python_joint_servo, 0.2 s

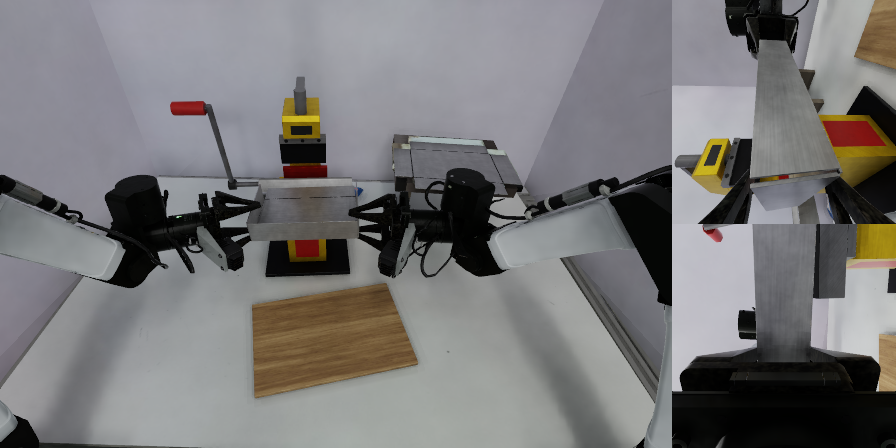R joints 30 114 62 48 -54 -93, 361 -29 201, 9 99 -4, -2 -4 -100, 41. L joints -16 103 43 54 52 91, 379 154 189, 38 -92 -8, -9 5 -99, 56. Camera -85 3 589, 75 0 -66, 1 -100 1
right.servo_j([0.531, 1.993, 1.082, 0.835, -0.935, -1.625])
right.gripper.move(0.041)
left.servo_j([-0.273, 1.795, 0.748, 0.950, 0.903, 1.588])
left.gripper.move(0.056)

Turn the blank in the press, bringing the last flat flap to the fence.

right.gripper.move(0.039)
left.servo_j([-0.282, 1.781, 0.757, 0.926, 0.894, 1.587])
left.gripper.move(0.037)
